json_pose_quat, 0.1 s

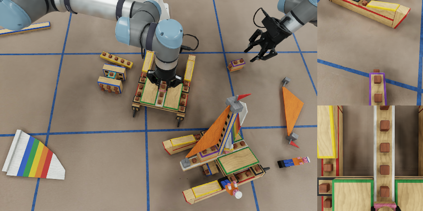R 440 66 81, 0 0 -100, 26 97 0, 31. L 290 469 84, 13 -48 -87, -96 -27 0, 54. Camera 851 -9 816, -41 6 -91, 5 100 5
{"right": {"position": [0.440, 0.066, 0.081], "rotation": [0.000, -0.130, -0.991, -0.002], "gripper": 0.031}, "left": {"position": [0.290, 0.469, 0.084], "rotation": [0.158, 0.768, -0.585, 0.206], "gripper": 0.054}}

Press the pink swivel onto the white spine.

{"right": {"position": [0.440, 0.067, 0.081], "rotation": [0.000, -0.130, -0.991, -0.003], "gripper": 0.053}, "left": {"position": [0.293, 0.453, 0.066]}}
